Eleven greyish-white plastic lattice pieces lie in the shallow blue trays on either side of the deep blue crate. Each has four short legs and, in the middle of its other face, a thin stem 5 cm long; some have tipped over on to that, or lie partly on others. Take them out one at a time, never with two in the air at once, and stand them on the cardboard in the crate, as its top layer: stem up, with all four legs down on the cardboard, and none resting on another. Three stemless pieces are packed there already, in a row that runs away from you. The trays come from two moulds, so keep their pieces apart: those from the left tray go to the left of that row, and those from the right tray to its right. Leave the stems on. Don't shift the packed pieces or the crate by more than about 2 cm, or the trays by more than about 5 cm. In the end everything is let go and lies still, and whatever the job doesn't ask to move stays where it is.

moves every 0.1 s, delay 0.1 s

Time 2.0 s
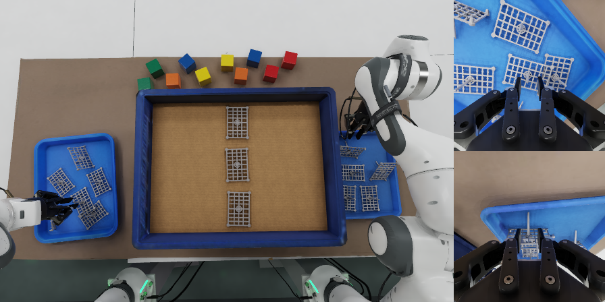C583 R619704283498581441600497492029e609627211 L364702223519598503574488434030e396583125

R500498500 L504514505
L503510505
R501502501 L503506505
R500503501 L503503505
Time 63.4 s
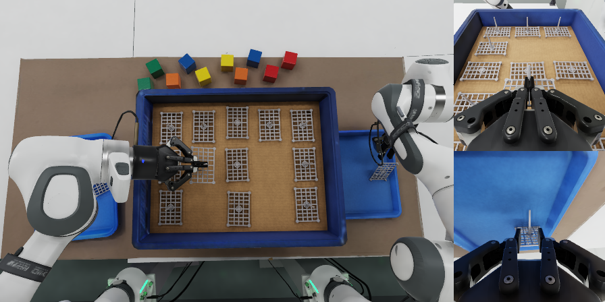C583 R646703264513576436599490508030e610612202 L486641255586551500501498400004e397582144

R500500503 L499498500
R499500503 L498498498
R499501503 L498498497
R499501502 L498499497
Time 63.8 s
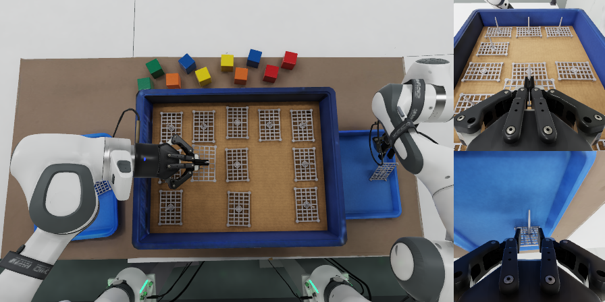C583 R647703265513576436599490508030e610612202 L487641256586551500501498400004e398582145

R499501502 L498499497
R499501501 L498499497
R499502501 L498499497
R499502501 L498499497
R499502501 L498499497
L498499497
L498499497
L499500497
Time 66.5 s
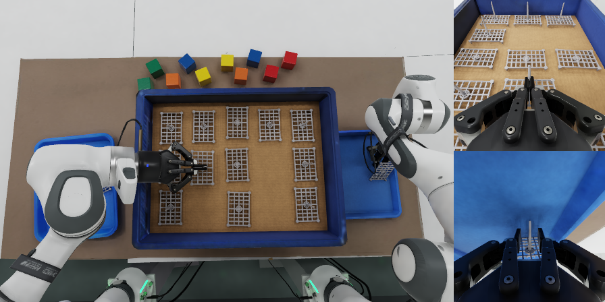C583 R648714257512574434599491508030e610611201 L485651254586551501503498400004e397582144

R501499493 L505505509
R501498494 L505505509
R501498494 L505505508
R501498495 L504504506
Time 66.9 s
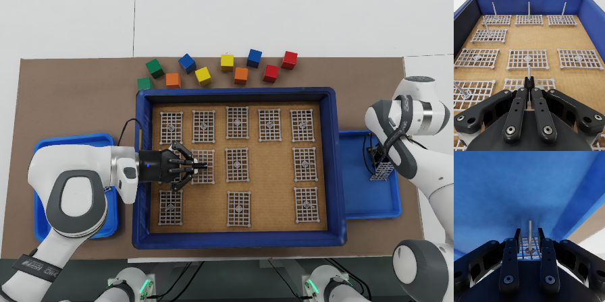C583 R648714257512575434599491507030e610610200 L485651255586551503504499400004e397582144

R501498494 L503502505
R501498494 L502499504
R501500495 L501497503
R502501497 L501497502
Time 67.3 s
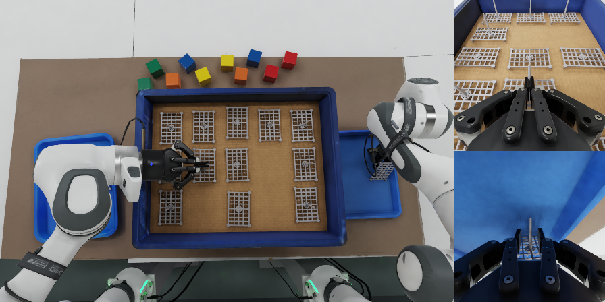C583 R648713256512576436599491507030e610608198 L486653256586551503504500400004e399582145

R502502499
R502502501
R502501502
R502501502
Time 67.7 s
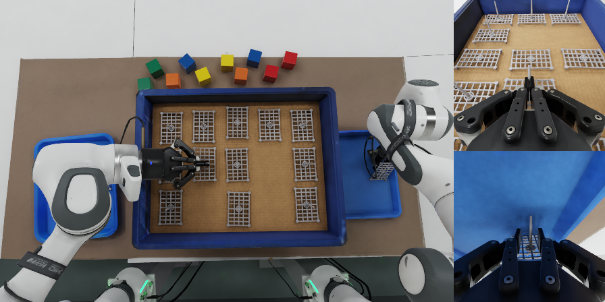C583 R648713255512576436599491507030e610607198 L486652256586551504504500400004e399582145

R501501503
R500501503
R500501503
R500501502
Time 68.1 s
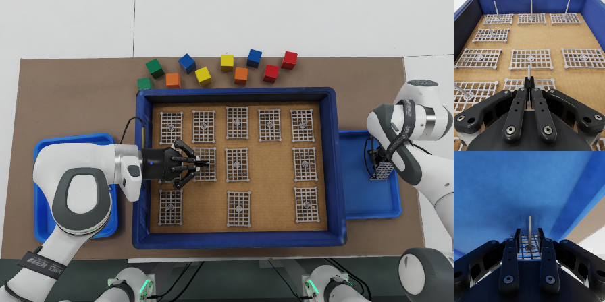C583 R648713255513576436599490508030e610607198 L486652256586551504504500400004e399582145

R501501502
R501501502
R501501502500500499470 L500500499499500500526
R501501502500500499470 L500500499499500500526
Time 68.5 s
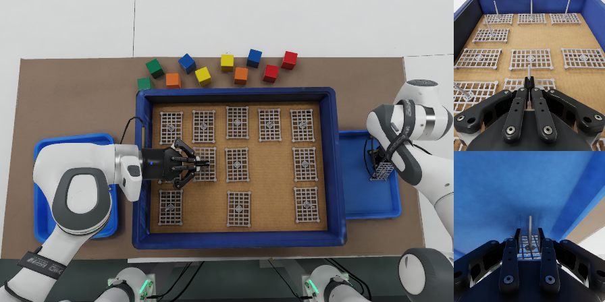C583 R648713255513576436599490508029e610607198 L486652256586551504504500400005e399582145

R500501502500500500472 L500500499499500500525
R500501502499500500490 L500500499499500500513
R500487502499500500495 L496487499
R500473501499500500495 L493474499
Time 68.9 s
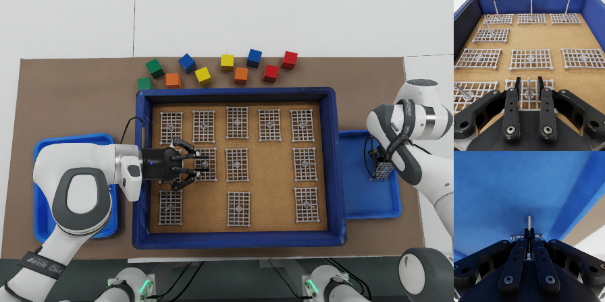C583 R648713255513576437599490508005e610607198 L486652256586551503504500400030e399582145

R497446499501500500495 L476457497498499503500
R494425498502500500495 L458446494497497505500
R484408496510499501495 L433449489493494510500
R474399494516499501495 L415456484490490514500
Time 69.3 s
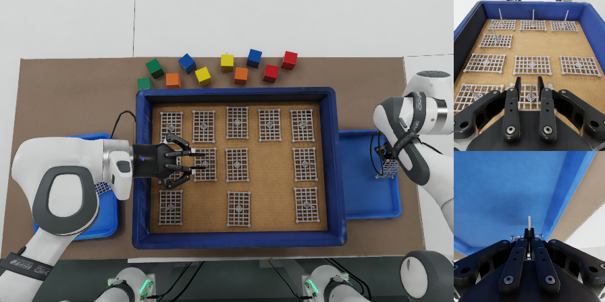C583 R648702257513577437599488507005e610604195 L482642257584553503506497400030e396582143

R460399492526498501495 L404474480488487517500
R449404487532498501495 L401488478487485519500
R437416484536498501495 L403505478487483520500
R430426481538499501495 L406516479487482521500
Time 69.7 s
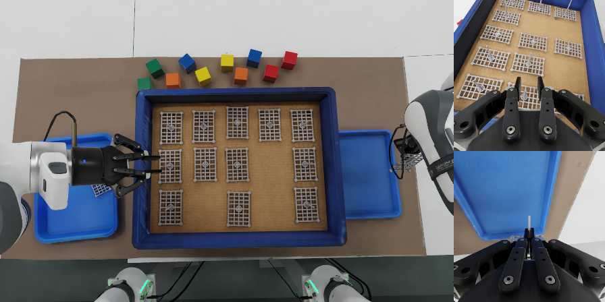C583 R640672262515590459599485505005e608592177 L455633254574567506520486403030e390583132

R426434480539499502495 L410528479488481521500
R425439480539499503495 L412536478489480521500
R425443481539498503495 L416544476491479521500
R426445482539498503495 L418548475491479521500
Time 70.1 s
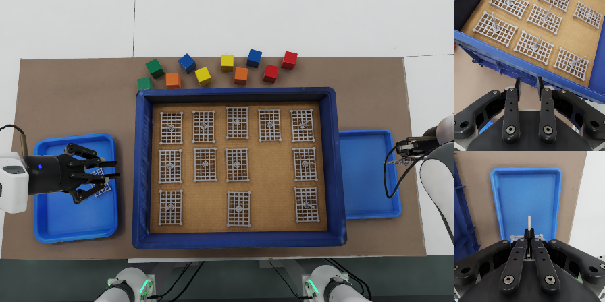C583 R619648263517599498599483500005e606582147 L428640251557582509542480411030e388583125

R425450483539498503495 L422552475493478520500
R425453484538499502495 L424555477495477520500
R422460485538499502495 L426558478497476520500
R420466486538499502495 L427560478498476521500
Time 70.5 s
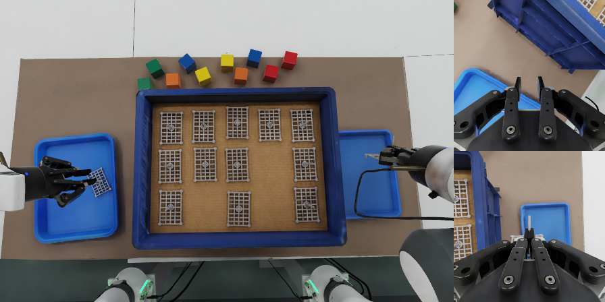C583 R595629264515591538599486495005e605583123 L405655246538592511564482425030e390584120

R417479487538499502495 L430562478500478519500
R417489487538499502495 L432563479501480517500
R418504487537499502495 L444567482502486513500
R422514489536499502495 L455570486502491510500
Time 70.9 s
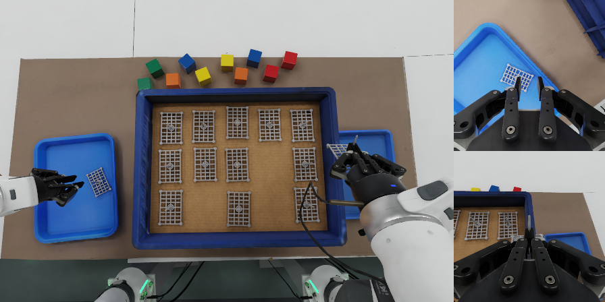C583 R564620264512569571599490493005e602587110 L385673243519597514581493442030e393584119

R429523491530500501495 L474567492501495507500
R435528492525501500495 L486564498500498505500
R458533494517503500495 L493553501500501504500
R477535495511503500495 L497543503500502503500
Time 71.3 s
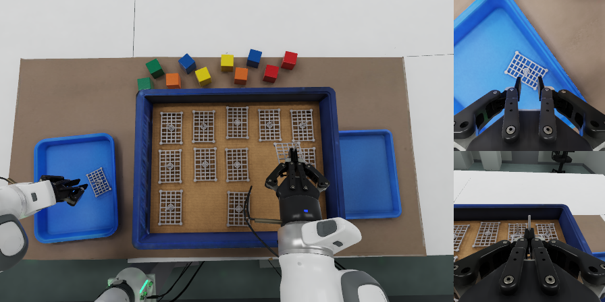C583 R536629263508546588600495494005e587590106 L377692240513598516586497449030e394583123

R499531496508503499495 L499533503501503502500
R510526496506503499495 L501527503501503501500
R516520495506503500495 L501522502502503501500
R516515495506503500495 L501519501502503500500
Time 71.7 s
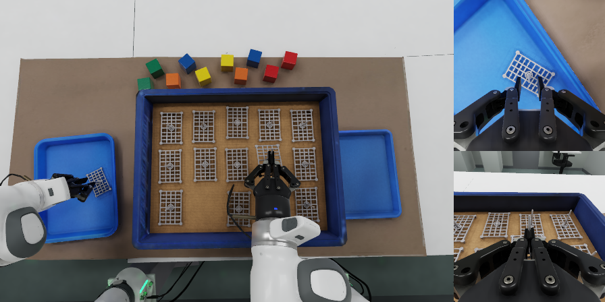C583 R529642263508544590600495493005e576593106 L377702242511598515586498449030e394582131

R515511494506503500495 L501516500502503500500
R515507494506503499495 L501514500502502500500
R515504495506502499495 L501510499
R514501495506502499495 L501507499502503500500
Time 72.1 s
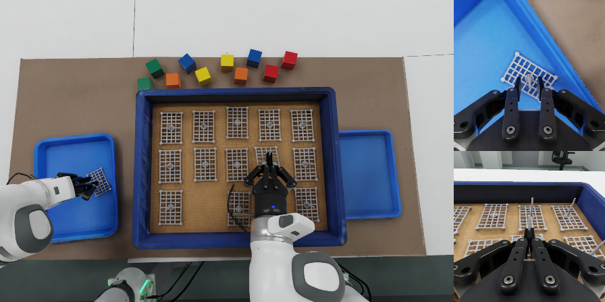C583 R529649263509544589600495493005e573595106 L377706242511598515586498449030e394582134

R514497496506502499495 L501505498502503500500
R514493496506503499495 L501503498502503500500
R514493495506503499495 L500503498502503500500
R514493495506503499495 L500503499502503501500
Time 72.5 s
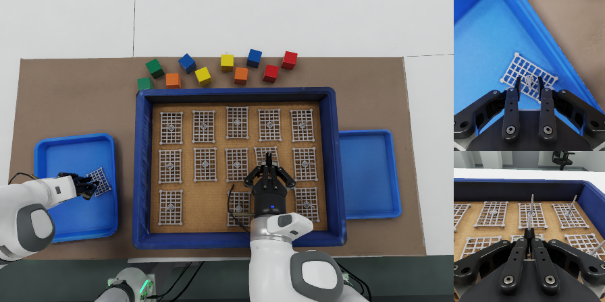C583 R529651263509543590600495493005e571596106 L377707242511598515586498449030e394582135

R514493495505503499495 L501502498
R514493495505502499495 L501501498
R513493496505502499495
R511493496504502499495
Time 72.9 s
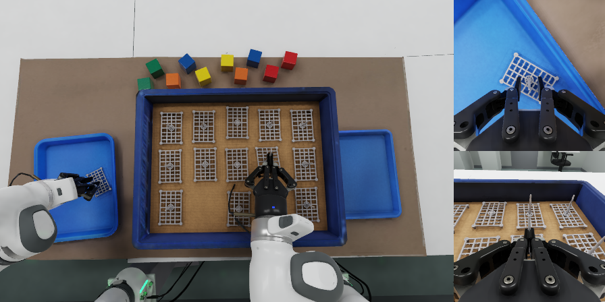C583 R530651263510542590600495492005e571597105 L377708242511598516585499447030e394582135

R508493497504501499495
R502493498 L500498500
R498493500 L500498500
R497494501 L500498500
